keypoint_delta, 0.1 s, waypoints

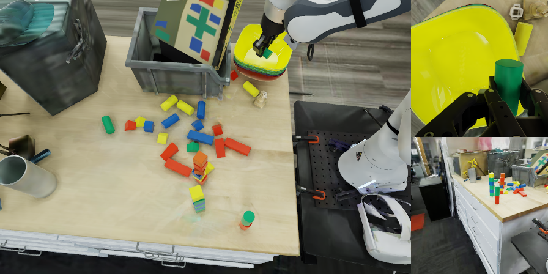R 188 658 660, -6 99 13, -67 6 -74, 29. Camera 824, 0 89 46, 100 0 0

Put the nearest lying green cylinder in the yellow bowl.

R507515552476498490520497529
